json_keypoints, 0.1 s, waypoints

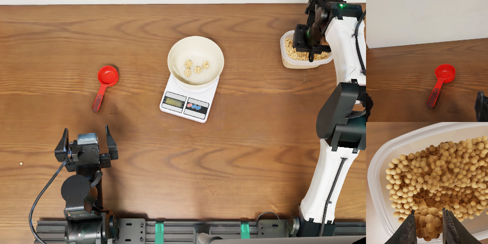R 530 -308 103, 28 -5 -96, -16 -99 1, 20. L 238 290 177, 98 18 -13, 15 -97 -17, 90. Camera 22 43 905, 32 1 -95, 1 -100 -1
{"right": {"points": [496.5, -301.5, 218.3, 533.4, -287.8, 103.1, 526.9, -327.8, 103.4]}, "left": {"points": [120.8, 268.2, 193.3, 246.3, 236.3, 168.1, 229.4, 342.9, 186.9]}}

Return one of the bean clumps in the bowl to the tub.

{"right": {"points": [500.4, -304.3, 191.7, 536.3, -290.5, 76.4, 530.4, -328.5, 76.4]}, "left": {"points": [120.8, 268.1, 193.5, 246.3, 236.1, 168.4, 229.5, 342.7, 187.2]}}
